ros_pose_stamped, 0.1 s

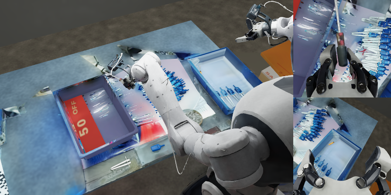R 457 -337 306, 82 32 -49, 41 -90 11, 126. L 615 197 143, 57 7 -82, 33 -93 15, 24. Camera -115 581 1017, 53 -36 -77, -56 -83 0
right_pose: {position: {x: 0.4574, y: -0.3375, z: 0.3062}, orientation: {x: -0.836, y: -0.210, z: -0.504, w: 0.062}}
right_gripper: {position: 0.1262}
left_pose: {position: {x: 0.6149, y: 0.1966, z: 0.1428}, orientation: {x: 0.935, y: 0.185, z: 0.301, w: 0.021}}
left_gripper: {position: 0.0238}

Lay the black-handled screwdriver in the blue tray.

right_pose: {position: {x: 0.4590, y: -0.3579, z: 0.3289}, orientation: {x: -0.819, y: -0.238, z: -0.517, w: 0.071}}
left_pose: {position: {x: 0.6053, y: 0.1631, z: 0.1437}, orientation: {x: 0.941, y: 0.125, z: 0.313, w: 0.031}}
left_gripper: {position: 0.0000}
